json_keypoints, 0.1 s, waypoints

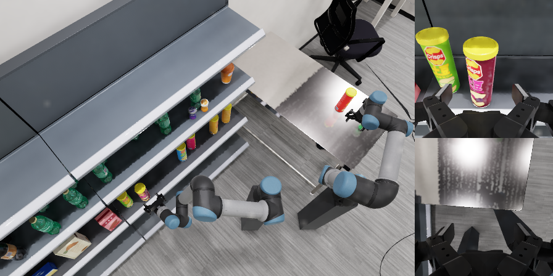R 326 -254 573, 1 -1 -100, -67 -74 0, 85. L 5 978 201, 63 59 -50, 69 -73 0, 85. Camera -520 608 2080, 46 0 -89, -1 -100 0
{"right": {"points": [324.5, -252.4, 692.9, 360.8, -215.1, 572.7, 290.4, -293.1, 573.1]}, "left": {"points": [-70.3, 906.8, 260.3, 41.4, 940.0, 200.6, -30.5, 1016.4, 200.7]}}

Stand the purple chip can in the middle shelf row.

{"right": {"points": [324.5, -252.4, 692.8, 360.7, -215.1, 572.6, 290.4, -293.1, 573.1]}, "left": {"points": [-40.0, 936.3, 250.1, 71.8, 969.6, 190.6, -0.2, 1046.1, 190.7]}}
